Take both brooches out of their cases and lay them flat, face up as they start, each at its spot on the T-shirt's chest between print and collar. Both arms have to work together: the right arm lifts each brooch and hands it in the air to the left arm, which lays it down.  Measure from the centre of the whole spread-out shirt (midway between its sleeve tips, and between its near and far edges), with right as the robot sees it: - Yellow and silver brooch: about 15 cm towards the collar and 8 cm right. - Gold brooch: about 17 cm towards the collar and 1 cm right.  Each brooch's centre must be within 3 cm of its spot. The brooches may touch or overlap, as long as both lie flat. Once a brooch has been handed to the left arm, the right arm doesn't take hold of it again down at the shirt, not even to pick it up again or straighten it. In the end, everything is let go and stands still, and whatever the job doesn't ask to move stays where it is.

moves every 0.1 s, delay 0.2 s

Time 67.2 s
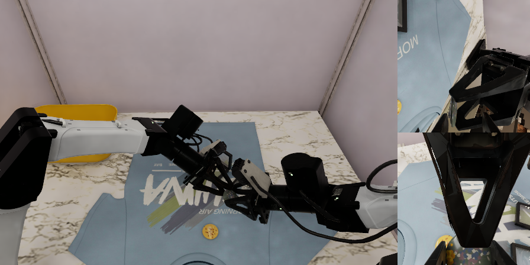C540 R518633339417544535539500592042 L518628339579550465547414482035

R501502500 L499511499
R501502500 L499511499
R501502500 L499511499
R501502500 L499510499
R501502500 L500506499
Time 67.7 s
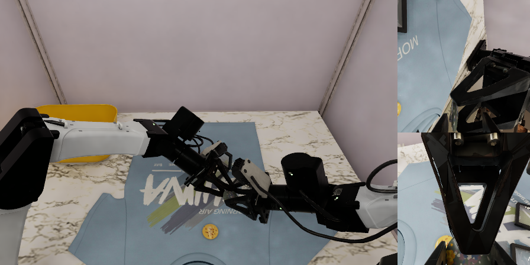C540 R518633339417543535539499592042 L519630339579550466547414482035

R501502500 L500502499
R501502500
hold
hold
hold
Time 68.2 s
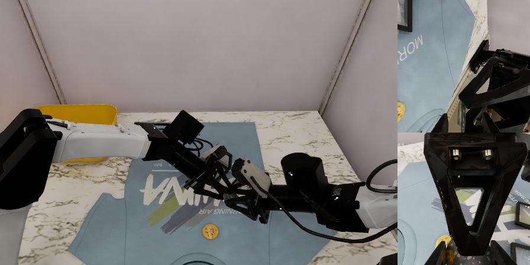C540 R518633339417544535539500592042 L518632339579551466548414482035

hold
hold
L500499500500501500464
L500499500500501500464
L500499500500501500480
L501497499
